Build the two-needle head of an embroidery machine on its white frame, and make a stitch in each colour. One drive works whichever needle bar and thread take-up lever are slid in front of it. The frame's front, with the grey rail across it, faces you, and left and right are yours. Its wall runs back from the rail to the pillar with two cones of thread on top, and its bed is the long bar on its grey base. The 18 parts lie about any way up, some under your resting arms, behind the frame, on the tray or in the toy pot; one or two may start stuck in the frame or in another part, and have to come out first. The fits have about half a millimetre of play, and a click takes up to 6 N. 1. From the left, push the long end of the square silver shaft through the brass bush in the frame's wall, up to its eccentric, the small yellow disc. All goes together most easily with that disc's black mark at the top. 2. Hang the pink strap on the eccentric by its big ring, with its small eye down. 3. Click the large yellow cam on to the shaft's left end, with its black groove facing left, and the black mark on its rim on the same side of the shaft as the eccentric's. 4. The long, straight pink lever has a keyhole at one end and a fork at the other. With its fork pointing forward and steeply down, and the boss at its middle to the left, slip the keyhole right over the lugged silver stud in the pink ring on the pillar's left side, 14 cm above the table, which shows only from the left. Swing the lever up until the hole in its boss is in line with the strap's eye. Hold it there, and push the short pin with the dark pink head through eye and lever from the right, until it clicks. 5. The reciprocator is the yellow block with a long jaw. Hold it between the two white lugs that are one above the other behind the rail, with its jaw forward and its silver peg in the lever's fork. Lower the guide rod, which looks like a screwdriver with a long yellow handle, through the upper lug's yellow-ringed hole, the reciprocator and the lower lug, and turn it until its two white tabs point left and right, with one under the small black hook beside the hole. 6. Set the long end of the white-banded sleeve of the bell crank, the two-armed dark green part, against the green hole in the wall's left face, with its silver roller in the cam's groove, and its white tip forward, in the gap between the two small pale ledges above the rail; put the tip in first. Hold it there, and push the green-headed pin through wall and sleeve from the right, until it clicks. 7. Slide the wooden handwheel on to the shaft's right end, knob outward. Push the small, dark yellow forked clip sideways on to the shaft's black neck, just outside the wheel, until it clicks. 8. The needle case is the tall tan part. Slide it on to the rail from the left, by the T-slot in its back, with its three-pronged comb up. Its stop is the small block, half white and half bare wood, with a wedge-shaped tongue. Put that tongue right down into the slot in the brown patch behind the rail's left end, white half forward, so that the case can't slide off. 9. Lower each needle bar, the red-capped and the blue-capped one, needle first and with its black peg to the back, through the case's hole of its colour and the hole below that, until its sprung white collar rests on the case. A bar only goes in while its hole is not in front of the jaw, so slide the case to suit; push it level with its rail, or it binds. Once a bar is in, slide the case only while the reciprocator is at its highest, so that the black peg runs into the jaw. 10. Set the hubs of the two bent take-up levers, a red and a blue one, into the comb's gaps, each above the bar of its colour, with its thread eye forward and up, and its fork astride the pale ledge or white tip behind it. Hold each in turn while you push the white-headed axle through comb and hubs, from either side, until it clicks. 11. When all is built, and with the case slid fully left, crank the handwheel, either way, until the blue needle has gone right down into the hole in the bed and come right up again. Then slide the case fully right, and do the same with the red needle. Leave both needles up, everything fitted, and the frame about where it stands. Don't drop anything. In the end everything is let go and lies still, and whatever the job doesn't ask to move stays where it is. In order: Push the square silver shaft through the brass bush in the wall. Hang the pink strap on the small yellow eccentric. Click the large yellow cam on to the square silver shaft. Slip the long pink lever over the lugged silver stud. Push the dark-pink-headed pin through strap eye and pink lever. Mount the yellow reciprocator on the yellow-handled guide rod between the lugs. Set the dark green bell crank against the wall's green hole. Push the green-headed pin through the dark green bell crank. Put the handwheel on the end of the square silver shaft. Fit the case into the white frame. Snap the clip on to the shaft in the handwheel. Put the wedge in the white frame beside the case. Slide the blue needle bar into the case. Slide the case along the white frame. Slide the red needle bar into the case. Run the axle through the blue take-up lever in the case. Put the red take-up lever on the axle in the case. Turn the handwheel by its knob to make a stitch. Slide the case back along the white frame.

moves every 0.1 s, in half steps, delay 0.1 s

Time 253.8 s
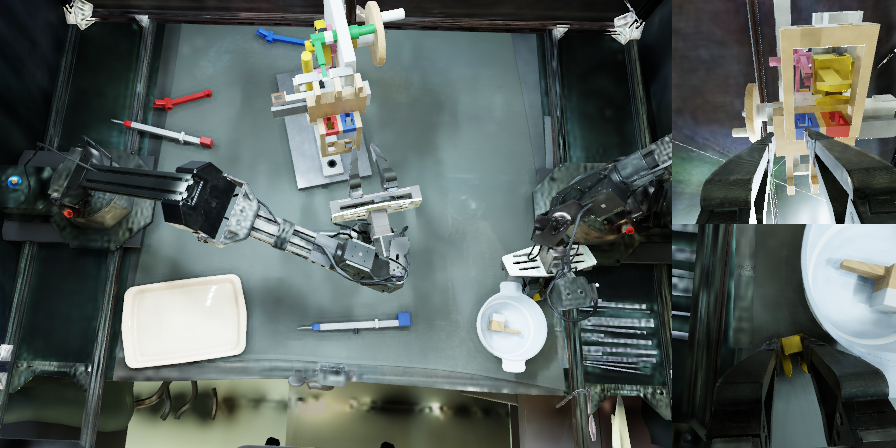C574 R591737278506586449401500488016 L510697339482500598402500482023

R497498499500498500485
R496498497498498501485
R496498497
hold
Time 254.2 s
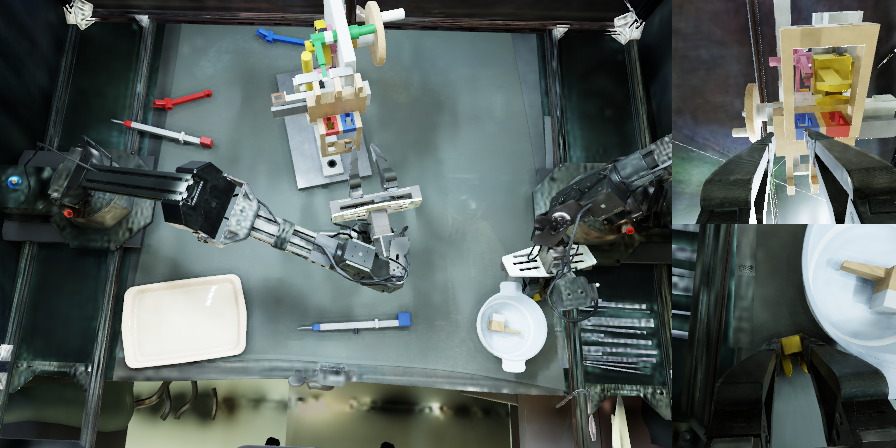C574 R590737278507585448401500487016 L510697339482500598402500482023

hold
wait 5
R504486500
R511472499
R512460496
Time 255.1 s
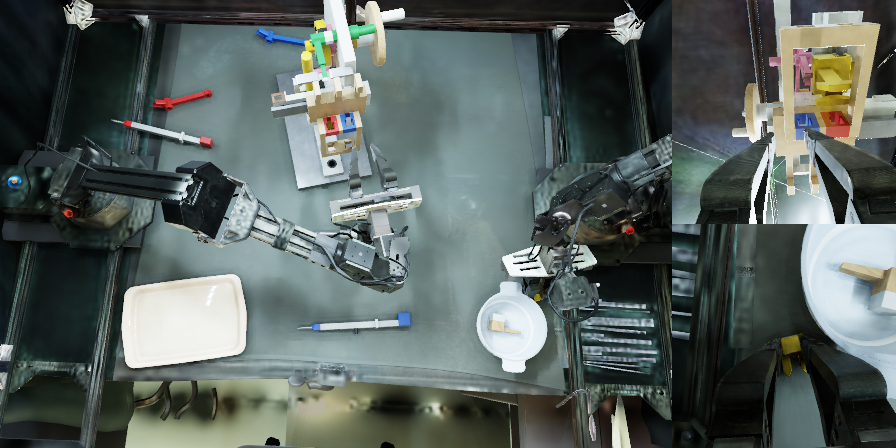C574 R591735278507585448401500488014 L510697339482500598402500482023

R510454493
R508454494
R508454494
R504454491
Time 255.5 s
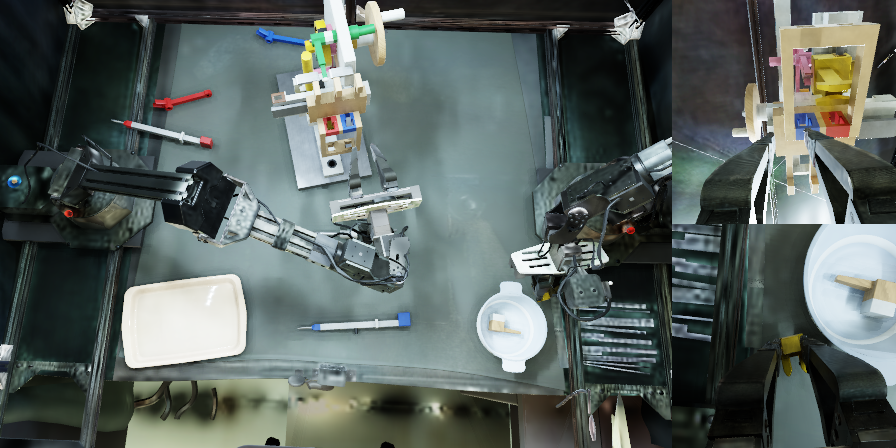C574 R592727277506585448401501489014 L510697339482500598402500482023

R500452487500498504490
R480452492505502513490
R459452499508506523490
R439462517511510533490
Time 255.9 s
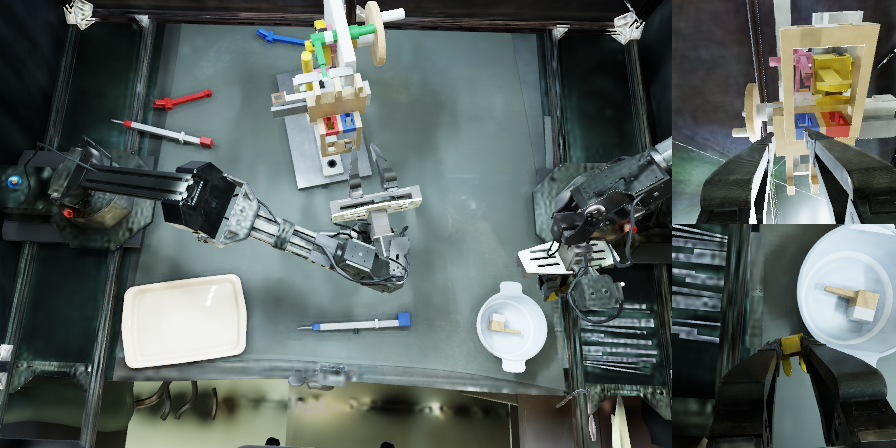C574 R590720277501587451401495491014 L510697339482500598402500482023

R427474529512512536490
R447484524510508527490
R446486531510510527490
R436484538511514530490
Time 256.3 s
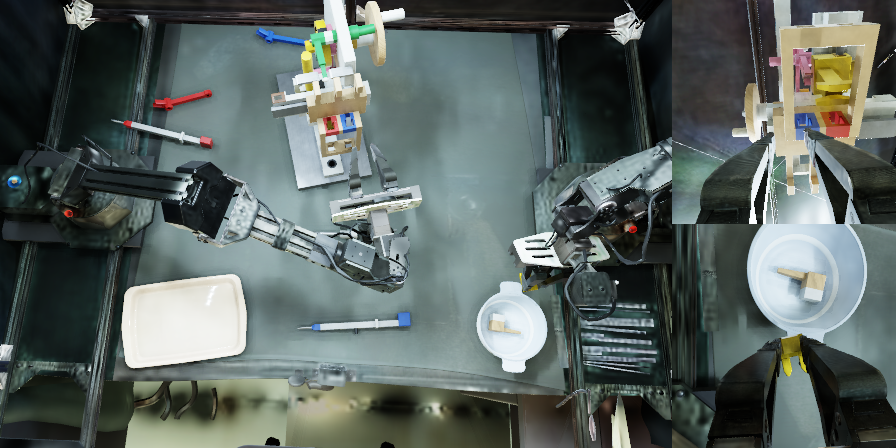C574 R580717281483589457402479494014 L510697339482500598402500482023

R449488532510512524490
R447486537511512526490
R439482543512512532490
R450484538510512527490
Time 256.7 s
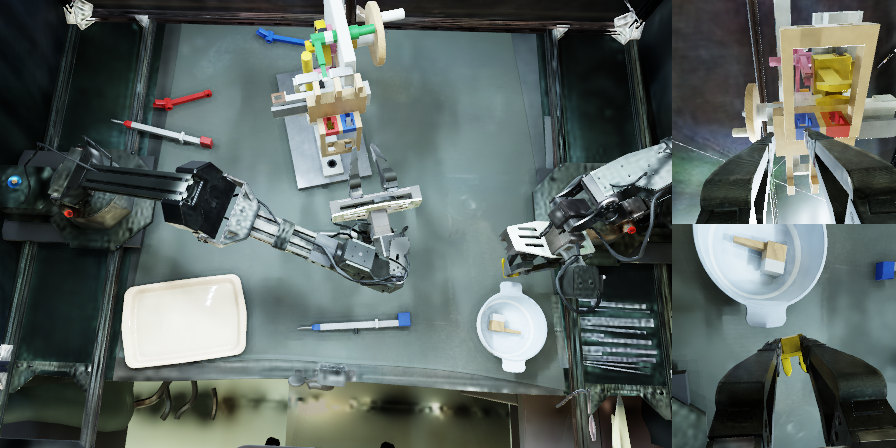C574 R572716287469588465406466497014 L510697339482500598402500482023

R452484541511510526490
R450484551515510528490
R458488545512510523490
R459486547515508524490
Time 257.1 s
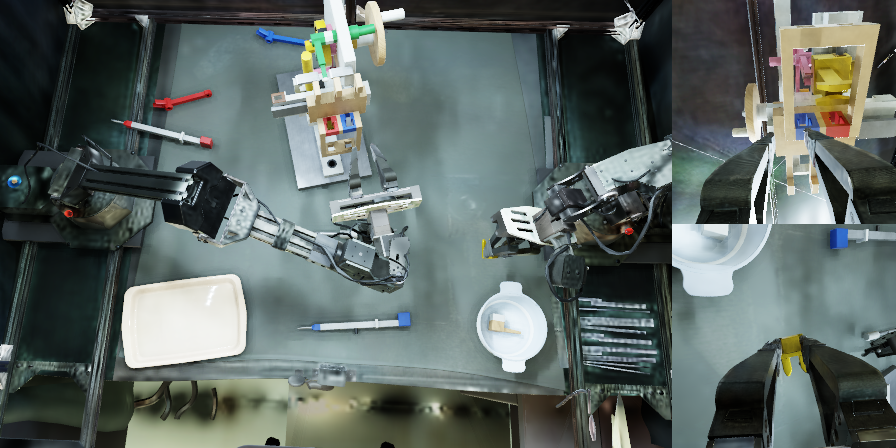C574 R562712296451584475414450500014 L510697339482500598402500482023

R456482553518508529490
R464484544515508524490
R464480546516506526490
R460474553519506528490
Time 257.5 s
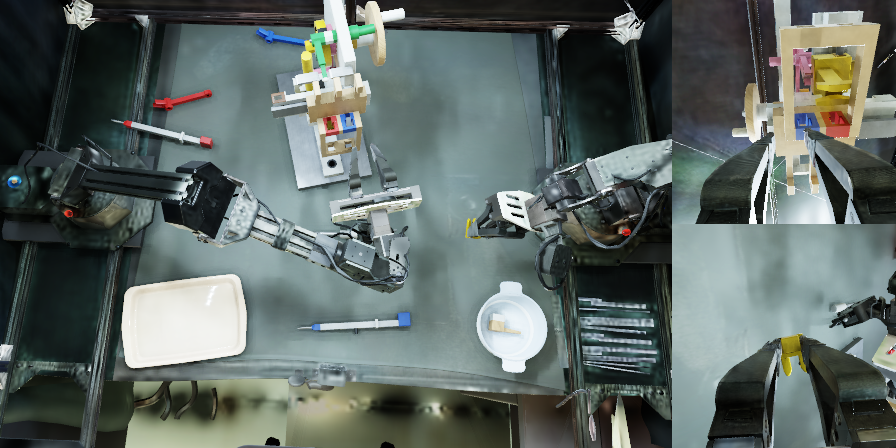C574 R556710303440578483421439497014 L510697339482500598402500482023

R469478544515506524490
R472476545518504525490
R465470550522504529490
R462462561527504533490
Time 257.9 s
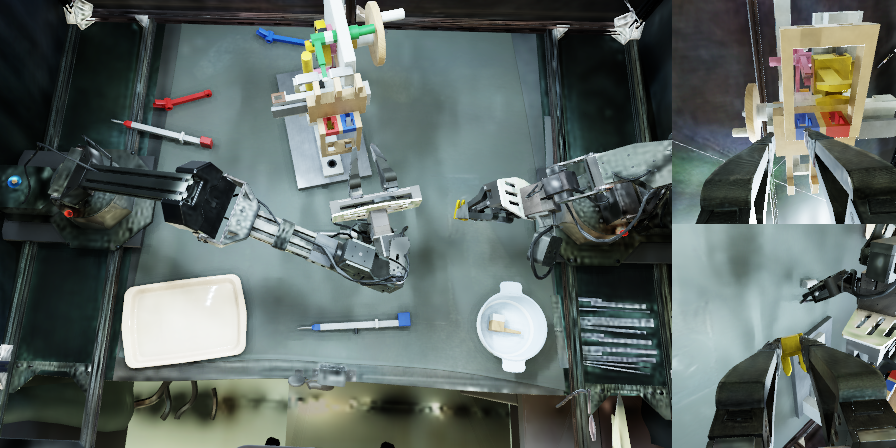C574 R550705313427568495432427490014 L510697339482500598402500482023

R465458562528502532490
R467454558532500531490
R472454553534498530490
R475454547534494530490
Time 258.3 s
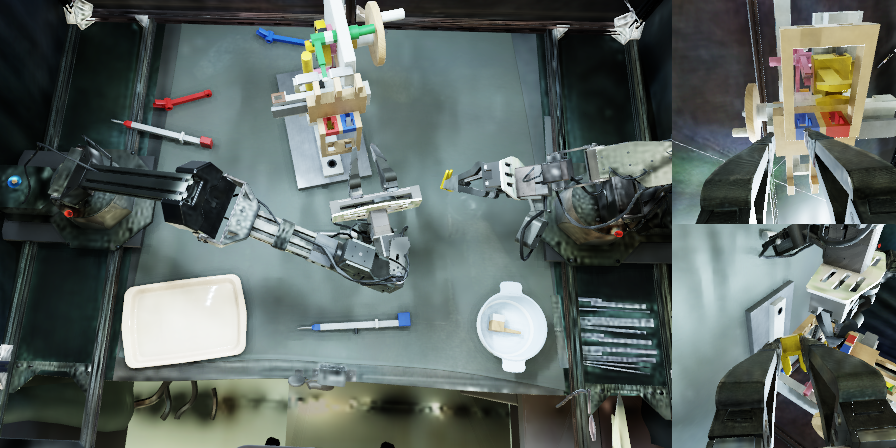C574 R544697323416553507447419475014 L510697339482500598402500482023

R480456543535492527490
R483456536535490524490
R485458531537490523490
R486462525536488522490
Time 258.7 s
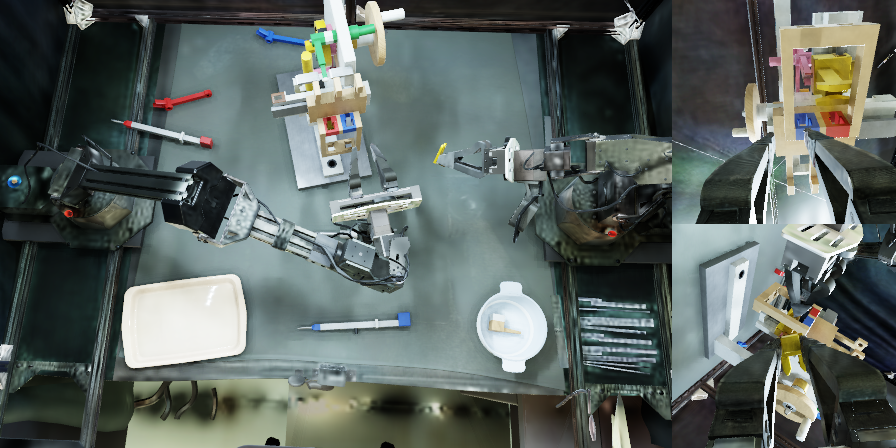C574 R541690330409540512459419457014 L510697339482500598402500482023

R486462521535486520490
R490470515534484514490
R491474509537480510490
R491480505536478508490
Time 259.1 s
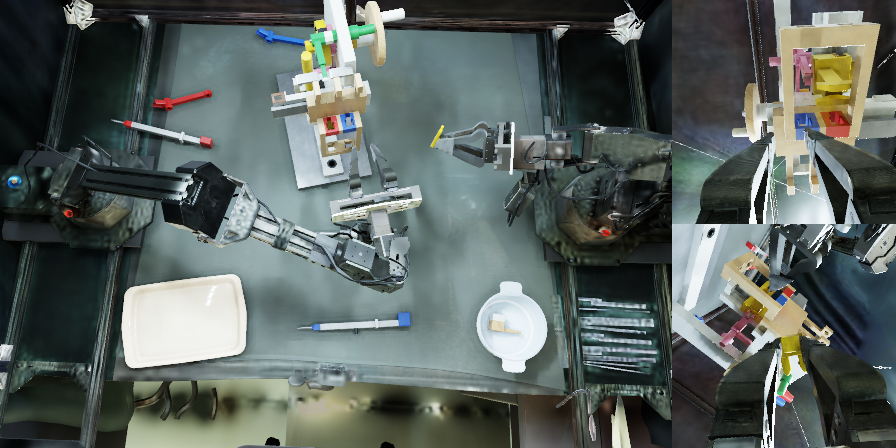C574 R538683335404526512473430434014 L510697339482500598402500482023

R490482503535476506490
R491484500536472504490
R491486500534470500490
R492492502532468497490
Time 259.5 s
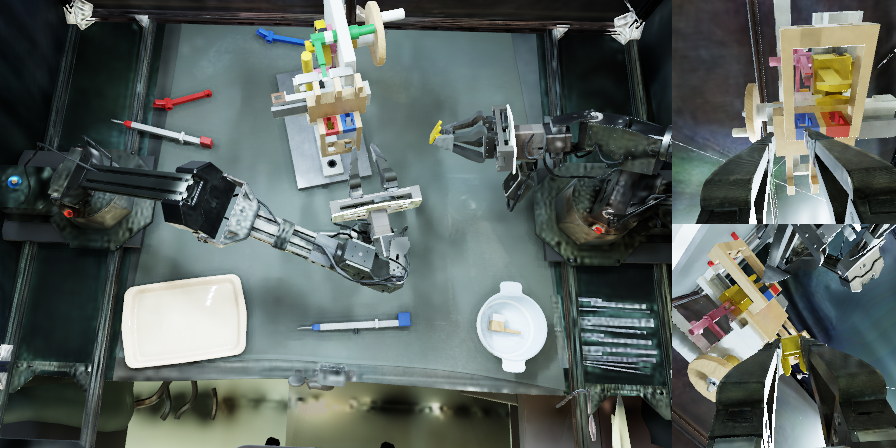C574 R538682335403523504483444419014 L510697339482500598402500482023

R496500505530466493490
R496504514526464489490
R498506522522462486490
R497508545516462483490
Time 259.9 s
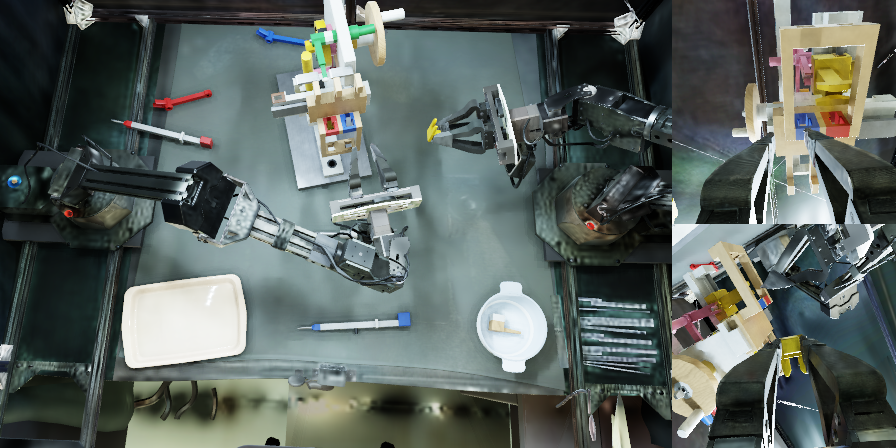C574 R537684338406531487500461408014 L510697339482500598402500482023

R495508564513462482490
R497506549509474486490
R492502549506482490490
R485500558502484492490
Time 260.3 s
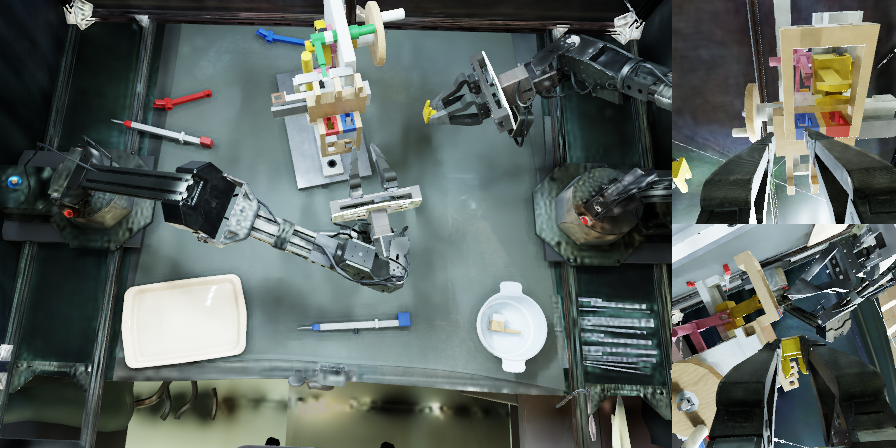C574 R536686347413541474512465407014 L510697339482500598402500482023

R483500575502486490490
R488496554502490495490
R482496552502494495490
R473496560503494496490
